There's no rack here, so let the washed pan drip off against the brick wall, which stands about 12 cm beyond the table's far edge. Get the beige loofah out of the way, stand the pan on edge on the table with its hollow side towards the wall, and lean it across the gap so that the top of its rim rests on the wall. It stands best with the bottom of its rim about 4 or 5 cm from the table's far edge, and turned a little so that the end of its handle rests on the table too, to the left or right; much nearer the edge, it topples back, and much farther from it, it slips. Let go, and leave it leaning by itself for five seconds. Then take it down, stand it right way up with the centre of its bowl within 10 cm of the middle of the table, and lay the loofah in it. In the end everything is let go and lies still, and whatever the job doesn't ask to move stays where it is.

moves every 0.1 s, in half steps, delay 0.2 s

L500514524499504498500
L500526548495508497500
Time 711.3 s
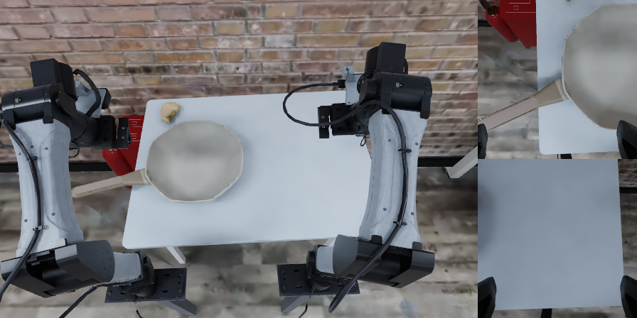C557 R559630356500588547600499503098 L422634351498590543600501503099

L501540568493510495500
L505542575495514494500
L509536577498516494500
L512518553502514496500
L513514558505514496500
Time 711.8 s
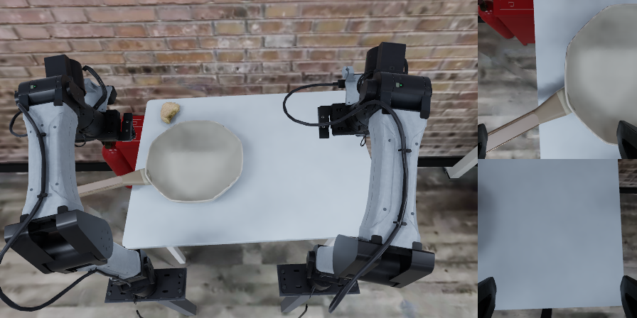C557 R559630356500588547600499503098 L420643363501593537600498500099

L512512566507516496500
L514524580506518498500
L514518559505514496500
L516516558506516498500
L514512568509516498500
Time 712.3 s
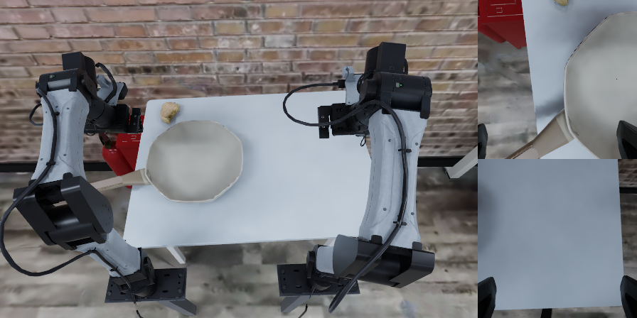C557 R559630356500588547600499503098 L421653375506594534600496493099

L514522580509518498500
L514520559506514498500
L514518559507514496500
L515514569511516498500
L517524583513518497500
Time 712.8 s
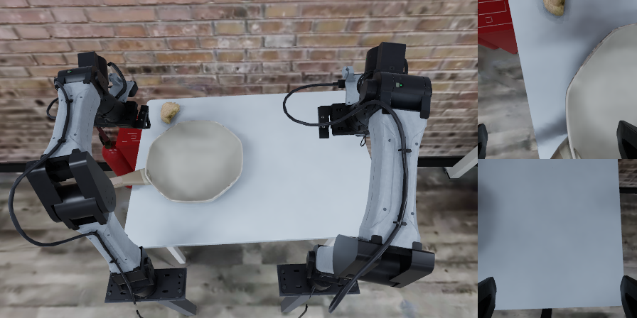C557 R559630356500588547600499503098 L421659385508594534599496487099

L517520559509516498500
L519520558509516498500
L518516569513516499500
L518524585514518498500
L517522559509514498500
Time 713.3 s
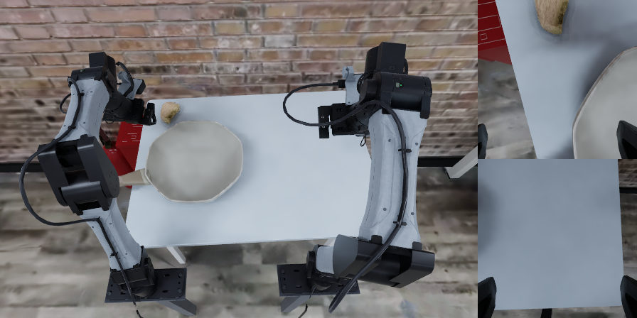C557 R559630356500588547600499503098 L422667399511592538598497479099

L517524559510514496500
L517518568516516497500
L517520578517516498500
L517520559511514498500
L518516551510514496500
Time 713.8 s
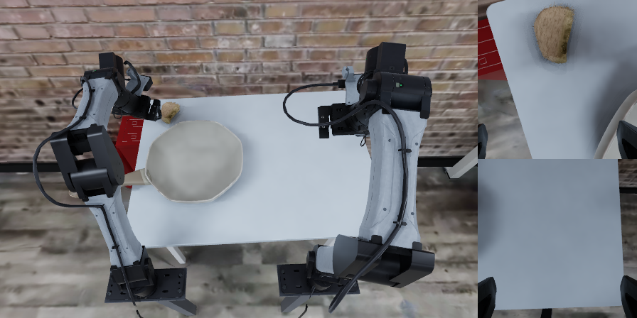C557 R559630356500588547600499503098 L423676411513590541596498473099

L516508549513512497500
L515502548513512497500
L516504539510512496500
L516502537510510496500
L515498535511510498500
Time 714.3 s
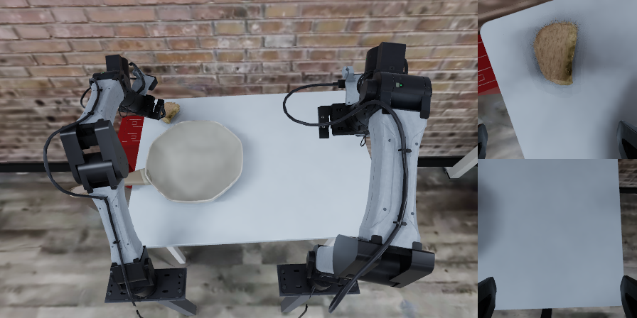C557 R559630356500588547600499503098 L424681417516589544595498470099

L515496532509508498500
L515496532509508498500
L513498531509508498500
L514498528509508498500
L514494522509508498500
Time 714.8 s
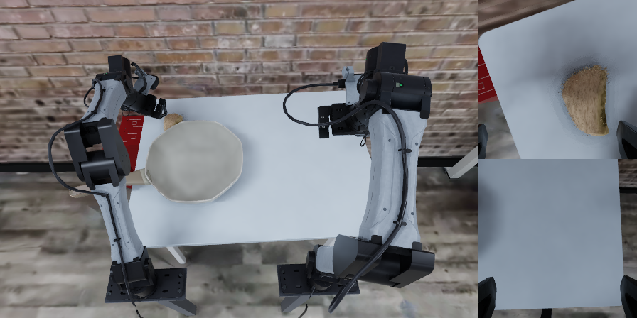C557 R559630356500588547600499503098 L424683420516588545595499468099

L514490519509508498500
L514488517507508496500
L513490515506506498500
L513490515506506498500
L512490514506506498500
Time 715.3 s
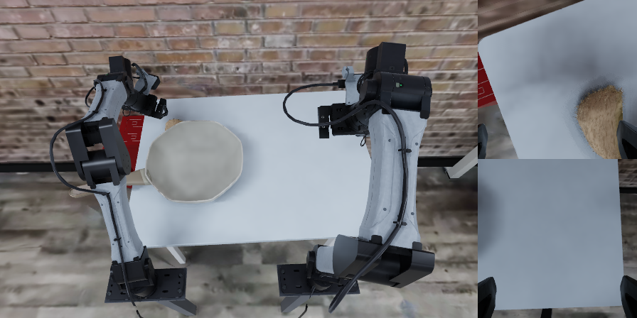C557 R559630356500588547600499503098 L424683421517587546594499467099

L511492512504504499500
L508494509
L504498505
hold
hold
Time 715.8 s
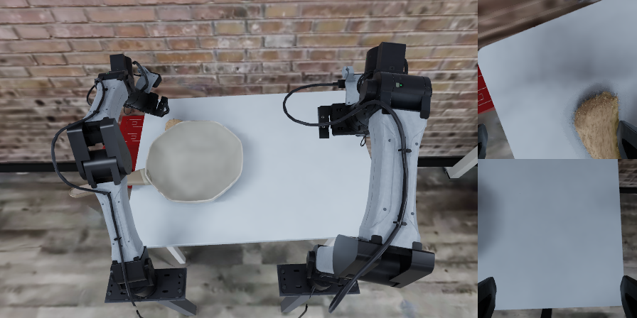C557 R559630356500588547600499503098 L426682423519586548594499465099

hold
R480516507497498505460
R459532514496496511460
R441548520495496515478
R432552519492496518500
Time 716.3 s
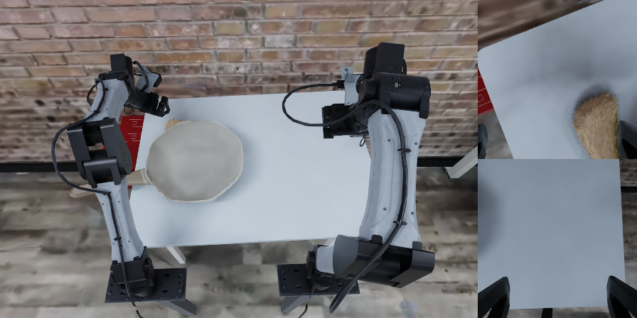C557 R556633357497589545600501505058 L426682423519586548594499465099

R429550516493498519500
R428550518494500521500
R427554516491502521500
R427554513491502521500
R428556512491502521500
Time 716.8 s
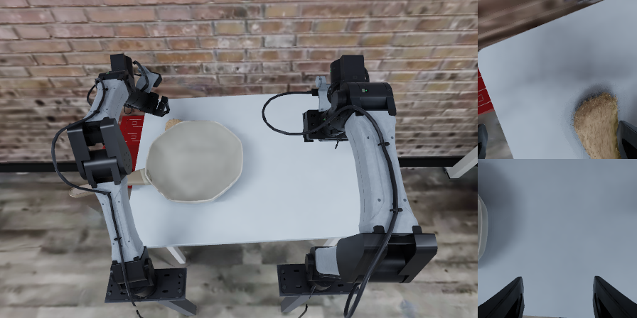C557 R542644361487590541599511508055 L426682423519586548594499465099

R428558509490504519500
R427558508489504520500
R427558508489504520500
R429558506490506519500
R427558505490504519500
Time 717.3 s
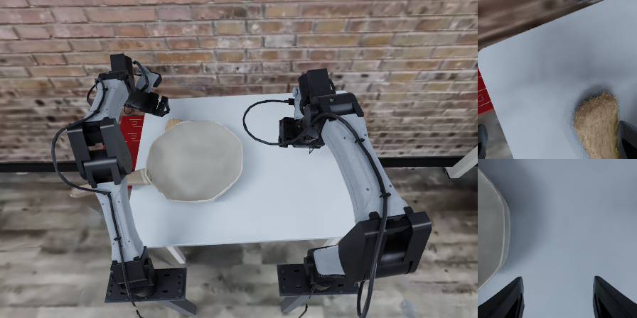C557 R528656364478590538597522506055 L426682423519586548594499465099

R428558502490506519500
R429558501489506518500
R435552498490506516500
R452540497491504514500
R459532496494504511500
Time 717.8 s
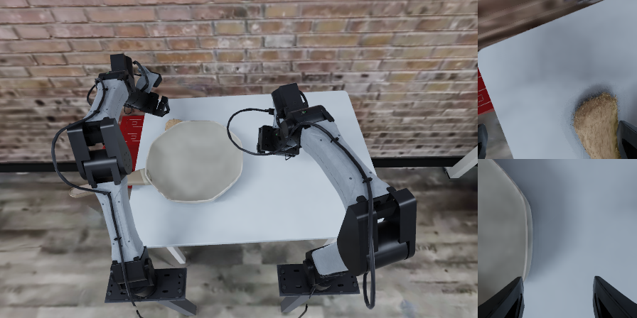C557 R515667366470589535595531503055 L426682423519586548594499465099

R463528497495502510500
R463528497495500510500
R470526497494500508500
R473522497495500507500
R475518495497500505500
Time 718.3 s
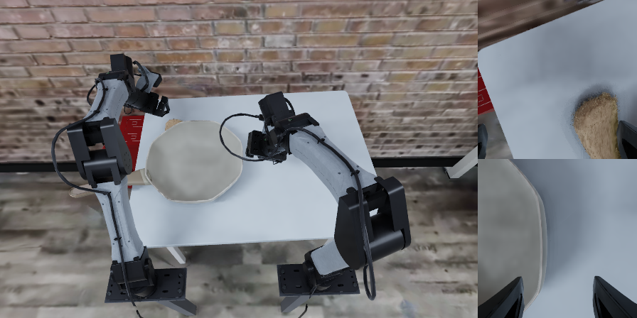C557 R509672366466588534593536500055 L426682423519586548594499465099

R478516496497500505500
R478516496497500505500
R479518497497498505500
R480516496
R486512496
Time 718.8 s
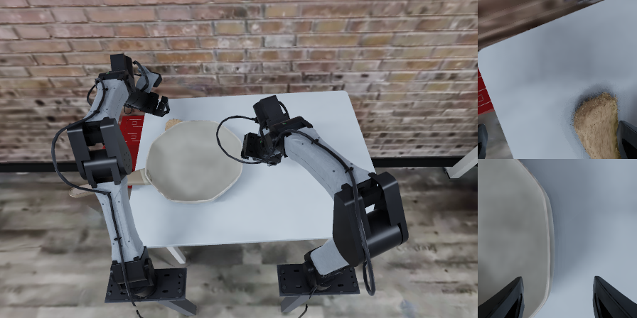C557 R506674366465587534593538499055 L426682423519586548594499465099

R489508496
R490506495
R492506497
R492506497
R493504498
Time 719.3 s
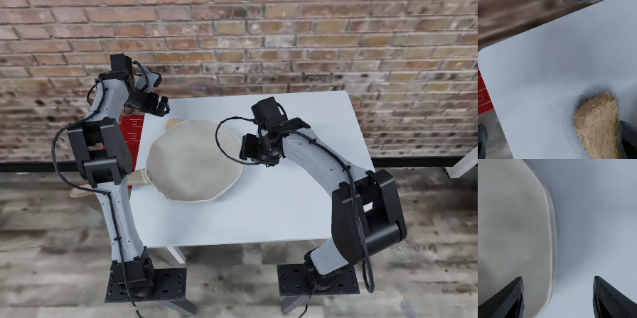C557 R505675366464587533592538499055 L426682423519586548594499465099

R495502497
hold
hold
hold
hold
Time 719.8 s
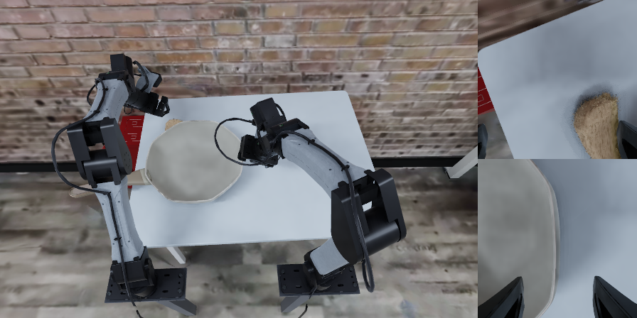C557 R504676366463587532592539500055 L426682423518586548594499465099

R489524509
R479548518500500503500
R485546513
R488546508
R485534513
R483536514500500503500
R490534506
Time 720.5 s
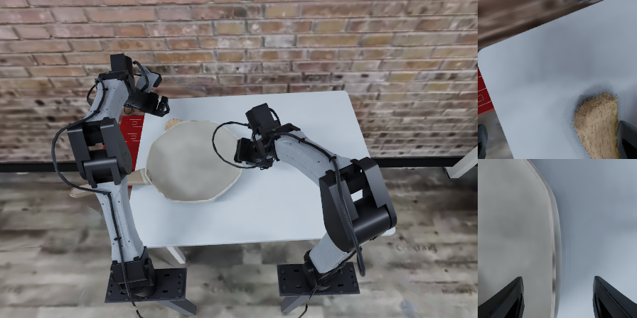C557 R500684370461586533591541501055 L426682423518586548594499465099

R492526507
R492520507
R492518507
R493518504
R494514502
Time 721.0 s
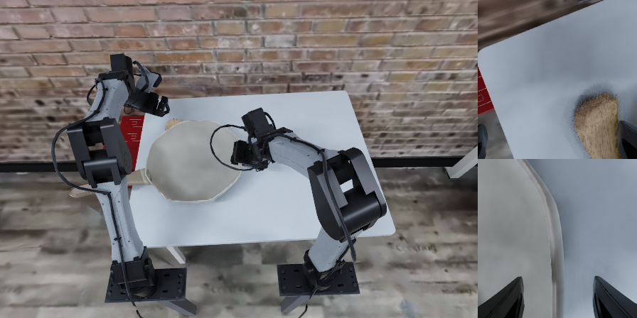C557 R498690372461586533591541501055 L426682423518586548594499465099

R495514504
R497514505
R497516505
R500512503
R501506502
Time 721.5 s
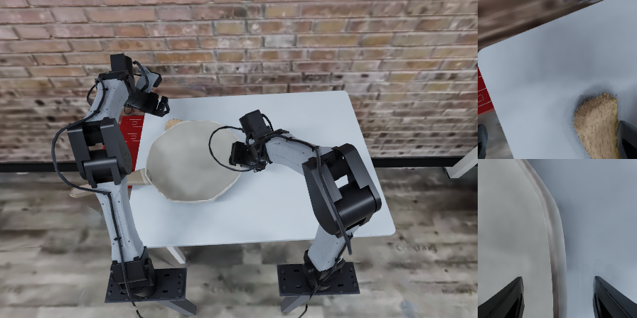C557 R497692372460586532591542501055 L426682423518586548594499465099

hold
hold
hold
R501502502500502500460
R501502502500502500460
R501502502500502500467
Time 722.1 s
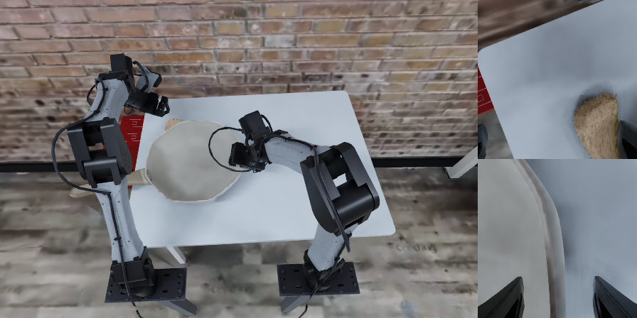C557 R496693372460586532591542501024 L426682423518586548594499465099

R502502499500500500484
R499500498500498500493
R497498500500498503493
R497498500498500504493
hold
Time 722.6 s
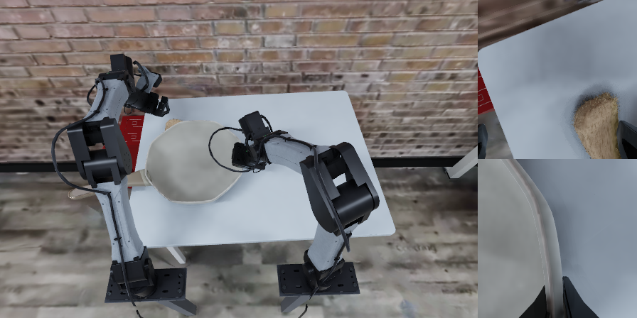C557 R497693373462586533591540500007 L426682423519586548594499465099

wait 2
R496498498
R500480497
R503464497
R530454495
R554446495
R552444499504500507493
R560448498506502510494
R564450497509500511493
R558450497509500511493
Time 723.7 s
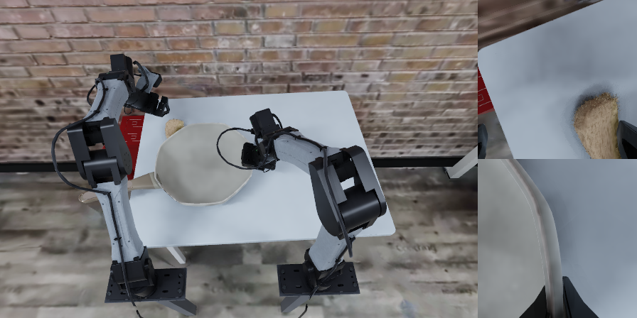C557 R507692370465589529593537499007 L426682423519586548594499465099

R560450498511498512493 L510498484496502501500
R561450497511496512493 L518498469490502504500
R551450498511496512493 L521494466490502504500
R534450499512496514493 L528478459490502506500
R515450502512494514493 L531464457491502508500
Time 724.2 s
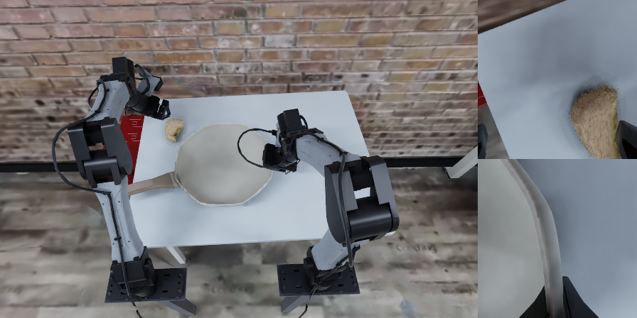C557 R525692368466590528593536496007 L428687418518590540593497464099

R508450501512494514494 L528454457494502508500
R504450502512494514494 L524444466501502507500
R500450503512496514494 L516444473502500506500
R493450504513496515494 L513450475502498506500
R488452505513496515494 L511454480502498506500
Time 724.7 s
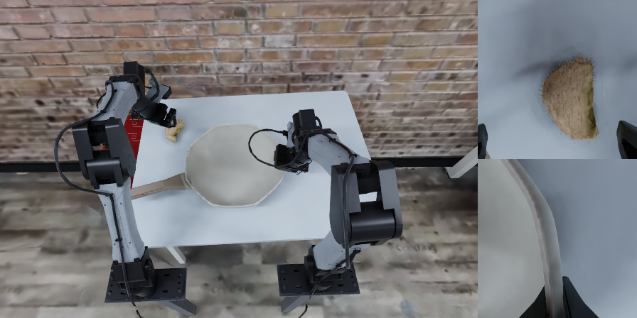C557 R529692368466590528593536498007 L432687411516593532593497463099

R486450505512498514494 L513456481501500504500
R484450506510498515493 L511454482
R484450506512498514494 L512452484504500505500
R484450506512496514494 L512452484
R481454509512496516494 L511452488505500503500
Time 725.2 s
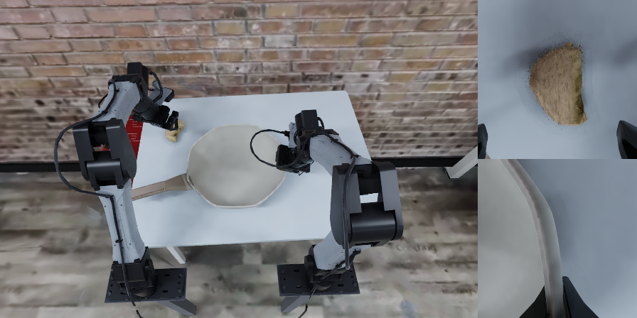C557 R530692367467590528593536497007 L434687407514595527593497463099

R479460510510498518494 L508454493507500502500
R475466508506498519493 L503456497507498502500
R474472507504498517493 L503456500508498501500
R475478508503498516494 L504456499508500501500
R480482507502498514494 L504456499508500501500
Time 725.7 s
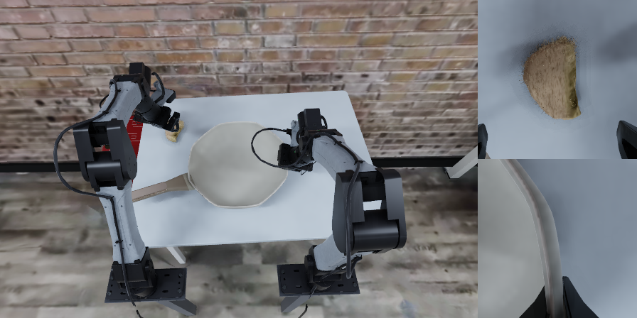C557 R530688367466589531593536500007 L435687406513596526593498463099

R485484507504498510493 L503460500508500501500
R489486509504500507493 L503472500506500500500
R494488511 L501488502
R495490510
R497490508
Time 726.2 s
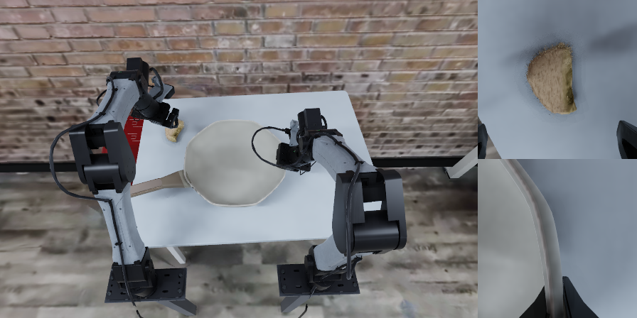C557 R528687367461587530591541499007 L435681406513595529593499463099

R495494504 L500500506
R496496501 L500500506
L500500506
hold
L500506500
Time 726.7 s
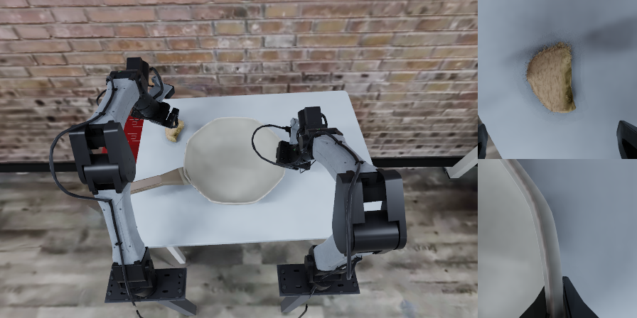C557 R528686368461587531591541499007 L435681406513595530593499463099

L500506500
L500508500
L500506500
L500506500
L500506500
L500506500
L505522509490492504500
L512538516480484507500
L515560527475476508500
L514574528474474510500
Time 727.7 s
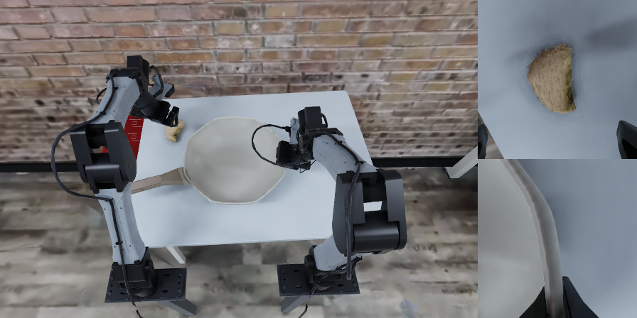C557 R528686368461587532591541499007 L437682408510596524594499466099

L504574523482478507500
L496564517491484505500
L494552511497490503500
L494542511500494503500
L495542504
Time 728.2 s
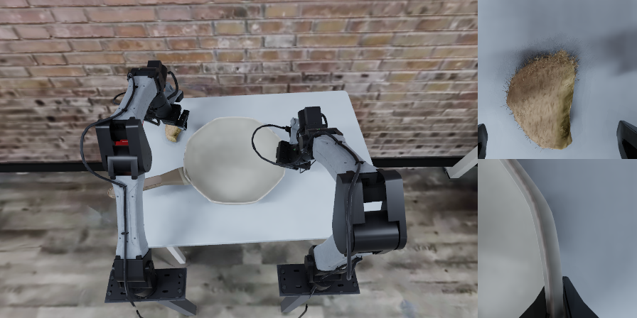C557 R528686368461587532591541499007 L439694411506599516597498475099

L498548494494498502500
L498552491493498501500
L498550489490498501500
L499548490490500501500
L501548492493500501500
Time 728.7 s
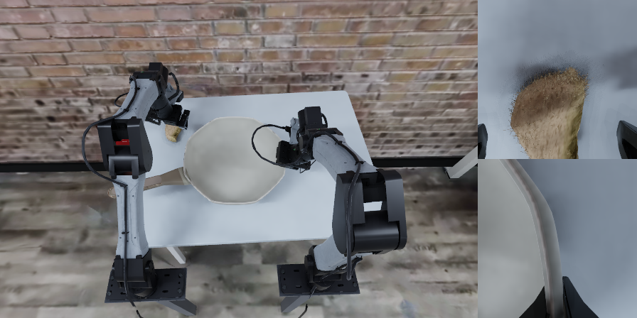C557 R528686368461587532591541499007 L439698414505598518597499476099

L499542493
L499534490
L499530487493500501500
L499528487493500501500
L499528487493500501500
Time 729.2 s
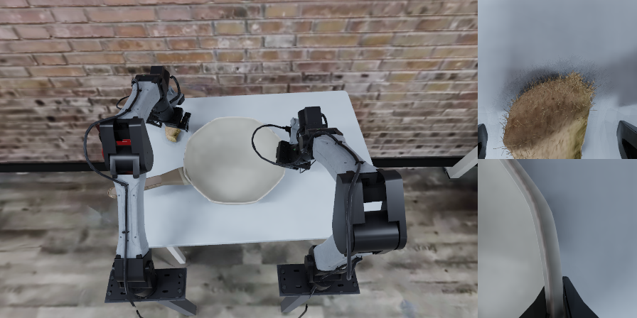C557 R528686368461587532591541499007 L439700414505598518597499476099

L499528487493500501500
L499528487493500501500
L499526490
L499518493
L499508496
hold
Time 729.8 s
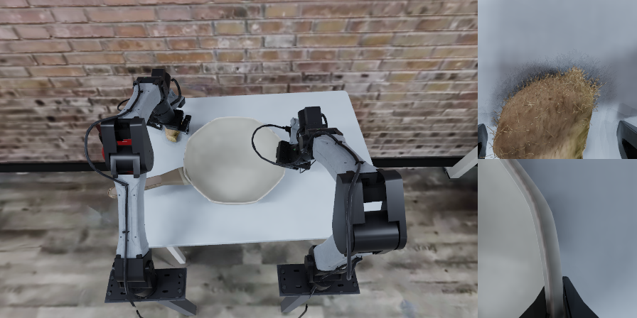C557 R528686368461587532591541499007 L439703412505599515597499476099

hold
hold
hold
L498498501500500500460
L500498500500500500460
L500498503502500499460
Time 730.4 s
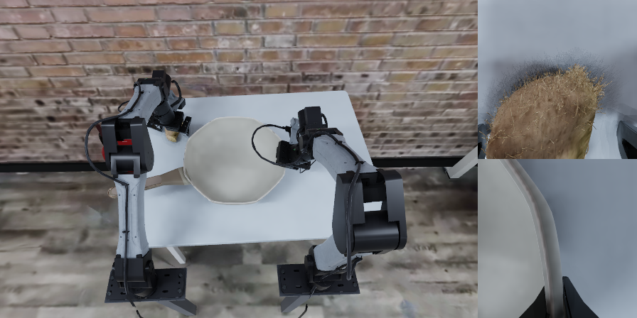C557 R528686368461587532591541499007 L439704412505599514597499476077

L500498503500500500467
L500498500500500500477
L501498502500500500477
L500498500500500500477
L498498501
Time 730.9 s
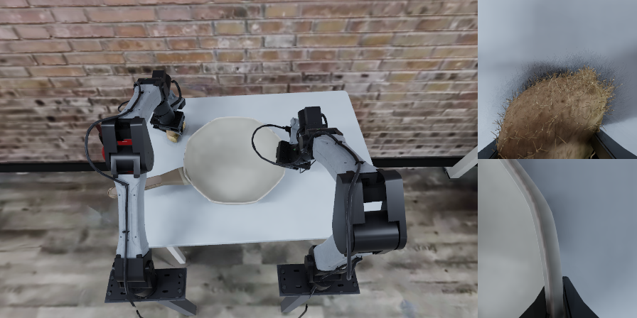C557 R528686368461587532591541499007 L439704412505599514597499476050

L500498500
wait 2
L497472497
L495446494
L482440479506496500490
L467444462510492499490
L460444439508490501490
L455440433511490501490
L455448433513490499490
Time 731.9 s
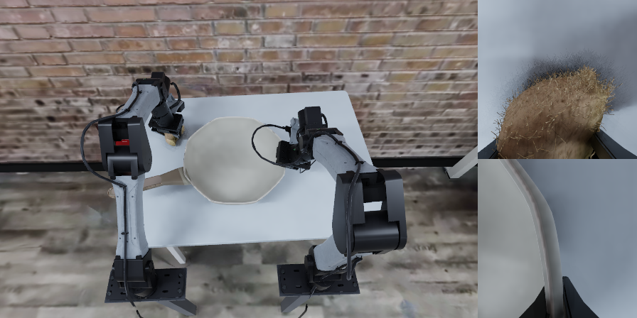C557 R528686368461587532591541499007 L437702404504599509597498477050

L462462432510490499490
L471470446507492499490
L479484460506494500490
L485492473508496501490
L486496478508496501490
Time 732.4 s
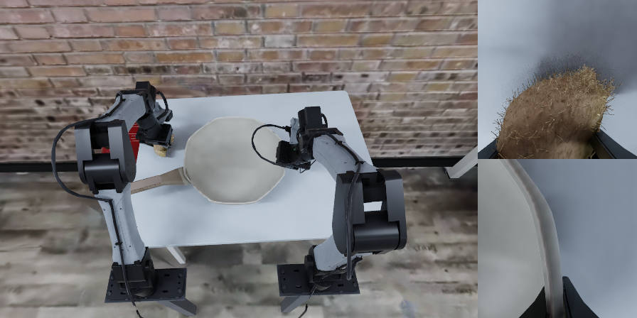C557 R528686368461587532591541499007 L431699392504599512598498483050

L484492479508496501490
L485484486508496501490
L488482492508498501490
L489484496508498501490
L489486499508498501490
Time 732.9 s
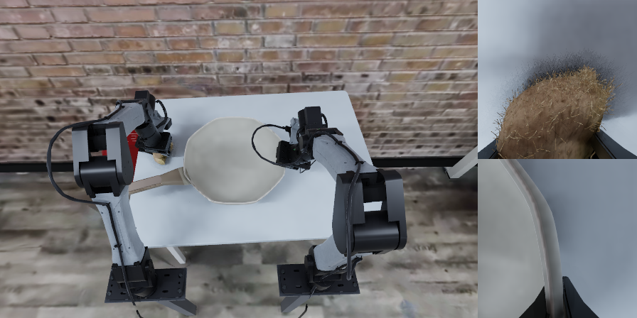C557 R528686368461587532591541499007 L431703388504599511599498483050

L489488499508498501490
L489490499508498501490
L489488496508498501490
L489484496506498500490
L489484496506498500490
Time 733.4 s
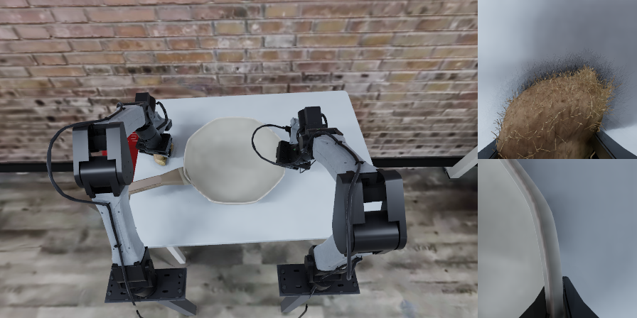C557 R528686368461587532591541499007 L431705388504599513599499483050

L489484496506498500490
L489484496506498500490
L489484496
L492484497
L494486500
L498490501
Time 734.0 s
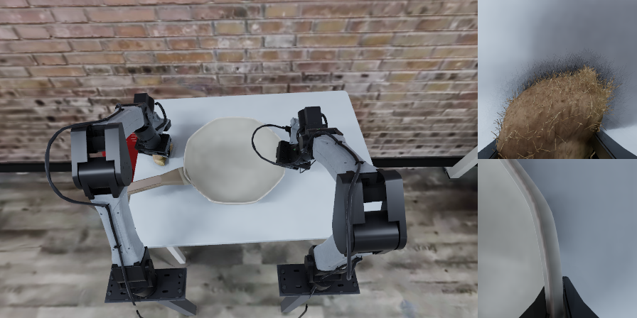C557 R528686368461587532591541500007 L430704387503599514599499485050

L500492503
L501494502
hold
hold
hold
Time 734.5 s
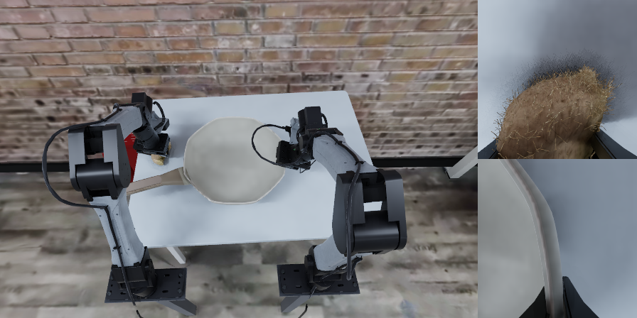C557 R528686368461587532591541500007 L429703387503599515599499485050

hold
L500500500500500500530
L500500500500500500530
L500500500500500500521
hold
hold
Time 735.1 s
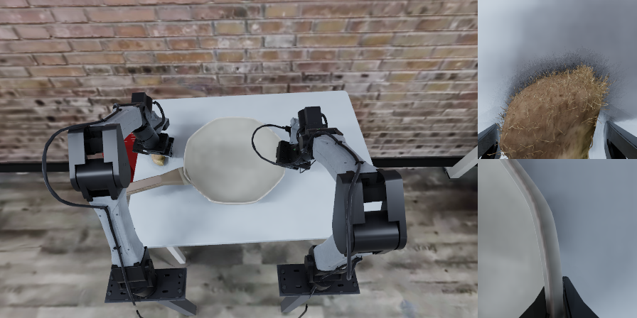C557 R528686368461587532591541500007 L429703387503599515599499484078

hold
L500486500
L501474502
L500444506
L499418514506498498500
L497398530513498497500
L497420527511498498500
L490444549521494487500
